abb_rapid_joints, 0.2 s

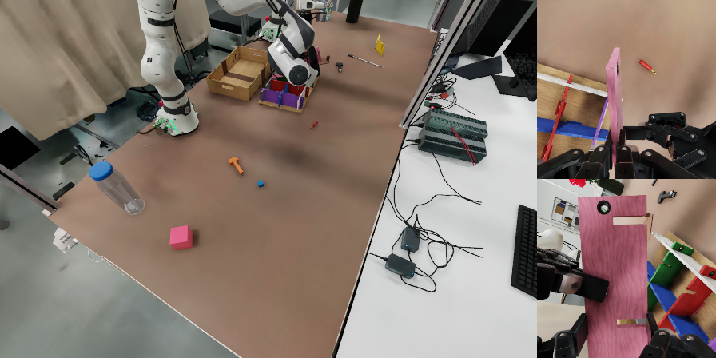R joints 32 17 -12 -121 73 101 -67, 410 -118 238, -40 82 -40, 47 -18 -86, 64. L joints -56 22 1 -100 -6 145 -77, 428 -89 267, 18 -35 -92, 41 -82 39, 7. Camera 852 -1152 858, -30 50 -81, 88 48 -2
T_ROB_R: MoveAbsJ [32.1,17.1,-12.3,-120.7,72.8,101.2,-67.3], vmax, fine, tool0;
T_ROB_R: g_MoveTo 63.9;
T_ROB_L: MoveAbsJ [-55.8,21.5,0.6,-100.5,-6.3,145.0,-76.8], vmax, fine, tool0;
T_ROB_L: g_MoveTo 6.7;

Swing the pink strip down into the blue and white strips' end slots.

T_ROB_R: g_MoveTo 29.5;
T_ROB_L: g_MoveTo 0.0;
